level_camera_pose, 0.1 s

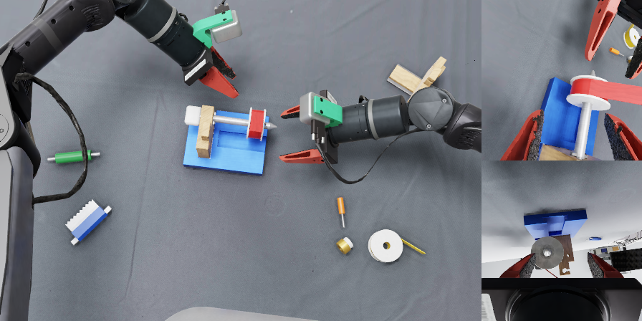R 78 841 232, -87 49 -2, -5 -14 -99, 71. L -20 806 312, 67 66 -35, 11 -55 -83, 46. Camera 921, 0 97 22, 100 0 0
R520710308413549498495486401071 L495702328567566465511445417046

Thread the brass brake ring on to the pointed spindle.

R522710305415552494500489401072 L495701328567566465511445417046
